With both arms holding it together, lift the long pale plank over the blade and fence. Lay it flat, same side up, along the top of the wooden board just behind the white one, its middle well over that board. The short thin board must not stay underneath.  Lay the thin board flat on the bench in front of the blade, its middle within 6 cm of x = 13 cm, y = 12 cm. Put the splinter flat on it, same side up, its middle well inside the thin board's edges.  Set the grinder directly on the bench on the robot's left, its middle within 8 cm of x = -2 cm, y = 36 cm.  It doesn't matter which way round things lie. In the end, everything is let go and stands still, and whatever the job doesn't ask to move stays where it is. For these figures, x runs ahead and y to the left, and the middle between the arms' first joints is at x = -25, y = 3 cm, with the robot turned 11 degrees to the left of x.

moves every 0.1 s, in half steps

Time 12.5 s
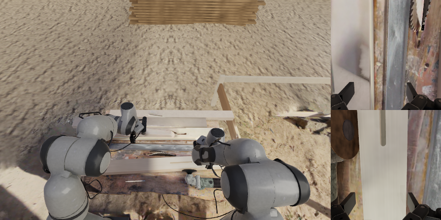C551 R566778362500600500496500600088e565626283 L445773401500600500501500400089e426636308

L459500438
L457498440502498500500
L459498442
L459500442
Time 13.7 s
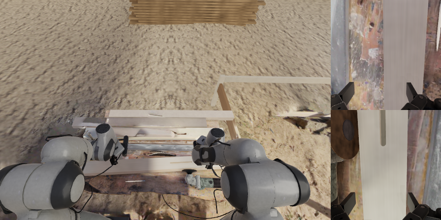C551 R566778362500600500496500600088e565626283 L421773365500600500504500400089e416625282

L476498465
L481500473
L483504475
L481504475
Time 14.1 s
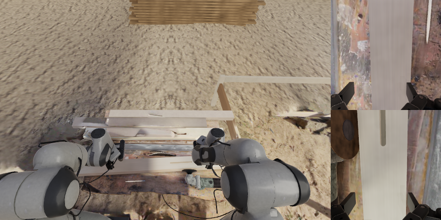C551 R566778362500600500496500600088e565626283 L417773359500600500504500400089e414624277

L485502481
L489504485
L489506487
L489506489
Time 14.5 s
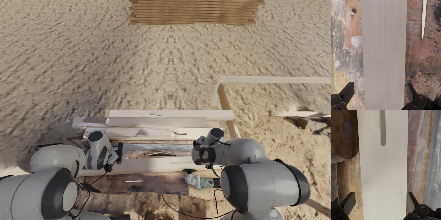C551 R566778362500600500496500600088e565626283 L415774356500600500504500400089e414624275

L494508492
L496510494
L496514496
L496510500
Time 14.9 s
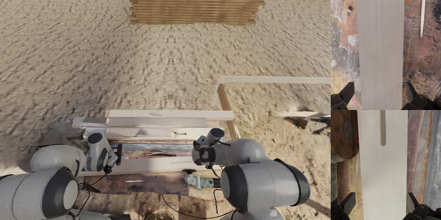C551 R566778362500600500496500600088e565626283 L414776355500600500504500400089e414624276

L498504500
hold
hold
L500506500500498500500
L500514500
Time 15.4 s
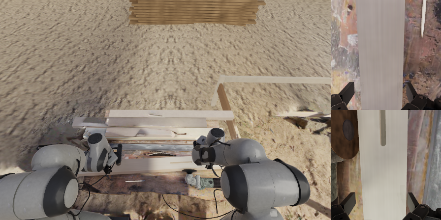C551 R566778362500600500496500600088e565626283 L414777355500600500505500400089e414624277

R500508502 L502520500
R500514506500498500500 L502520500
R500520506 L502518500
R500520506 L500518500
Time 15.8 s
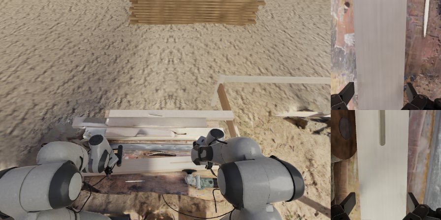C551 R566781362500600500495500600088e563627286 L414781354500600500505500400089e414625282

R500518504 L502518502
R500518502 L502518502
R500518502 L502518502
R500518502 L500520500
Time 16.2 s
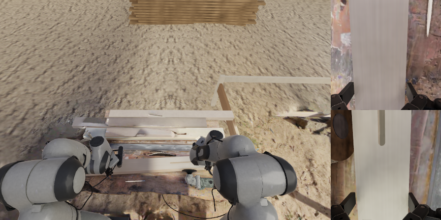C551 R566784362500600500495500600088e560629290 L414784354500600500505500400089e415626286

R502518504 L502518502
R500518504 L502518502
R500518504 L502518502
R500518502 L500520502
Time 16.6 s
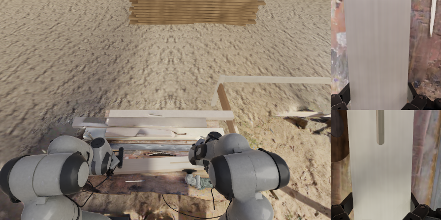C551 R566788362500600500495500600088e558630293 L414788354500600500505500400089e416627291

R502510502500500498460 L502512502500500500460
R500504504500500498460 L502504502500500500460
R498500502500500500460 L500498500500500500460
R500500498498500500460 L500498500500500500460
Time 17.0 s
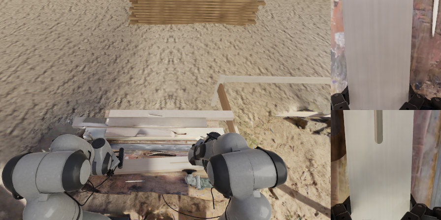C551 R566789363500600501495499600083e558631295 L414789354500600500505500400084e416628292

R500500498498500500460 L500498500500500500460
R500500498498500500460 L500498500500500500460
R500500498
R500500498
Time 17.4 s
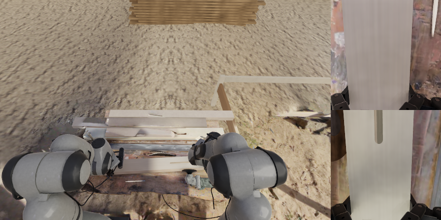C551 R566789363500600500495500600083e558631295 L414789354500600500505500400084e416628292

R500502498
R500502500
R500500500
R498500500
R498494500 L500492502
R500488500 L500486502
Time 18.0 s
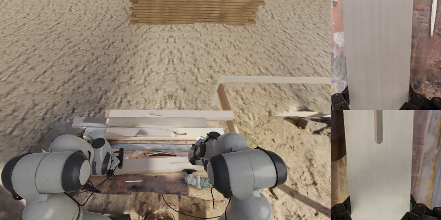C551 R566788363501600499494501600083e558630294 L414788354500600499506499400084e416627291

R500482500 L500480504
R500476502 L502478506
R500474500 L500478504
R498478500 L500482504
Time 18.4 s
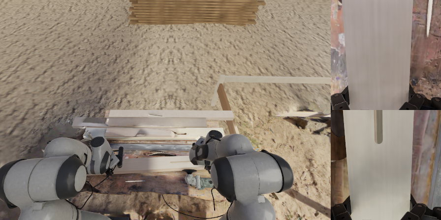C551 R566785362501600499495501600083e560629291 L414784354500600500505500400084e415626287

R498488502 L500490504
R498494502 L500498504
R498496504 L500500504
R498496504 L500500506
R498496504 L500500506
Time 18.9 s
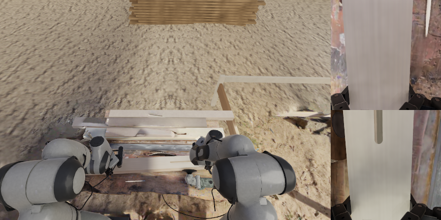C551 R566784362501600499495501600083e560629290 L414784354500600500505500400084e415626285

R498496504 L500500506
R498496502
hold
hold
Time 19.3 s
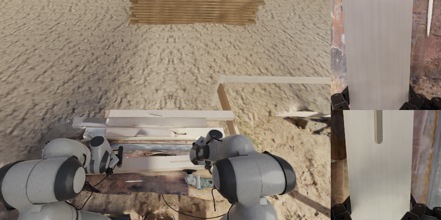C551 R566784363500600500495500600083e561628289 L414784355500600500505500400084e415626285

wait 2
R500480498500502500490 L500480508
R500460494500504500490 L501460518500504500490
R499428488500508500490 L499426530500508500490
R497412480500510500490 L498408534500508500490
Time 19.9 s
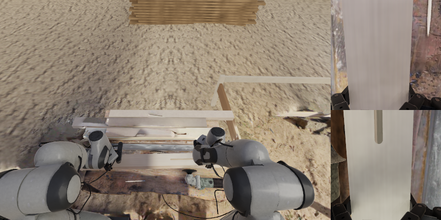C551 R566773361500600500499500600083e567625279 L414774359500600501501501400084e414624277

R497404488 L499402518
R500406496 L500402504
R500408502 L500404494
R498406500 L500402498
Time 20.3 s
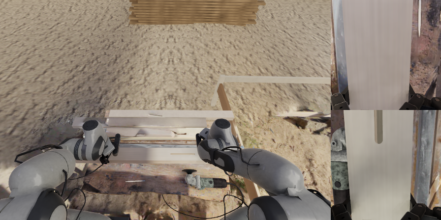C551 R566753360500600500500500600083e577624261 L414754361501600501499501400084e411624260

R498406502 L498402504
R496408508 L498404506
R489422527 L491420522
R484436541 L486432537
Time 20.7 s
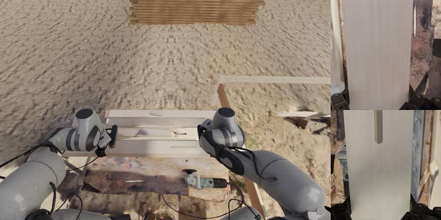C551 R565735363500600500500500600083e580625253 L413735364500600501499501400084e410625251

R479464559 L481460557
R477480567 L479476565
R481490557 L483490555
R481494557 L483492555
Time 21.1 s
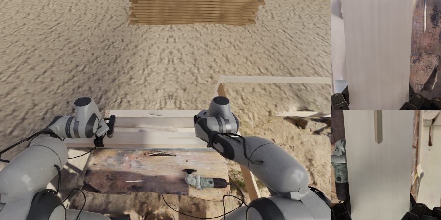C551 R561731375501600500501500600083e574624264 L409731376500600501499501400084e411624262

R479496561 L481494559
R477500565 L479496561
R477502567 L479498563
R477498567 L479496563
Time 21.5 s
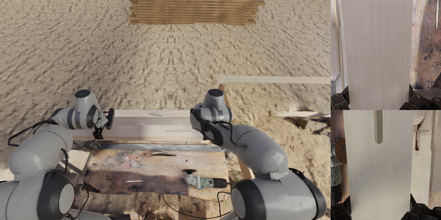C551 R557731388501600500501500600083e568625275 L405731388500600501499501400084e412624274

R479496563 L481496561
R477500565 L479498561
R477500567 L479496563
R477498563 L479494561
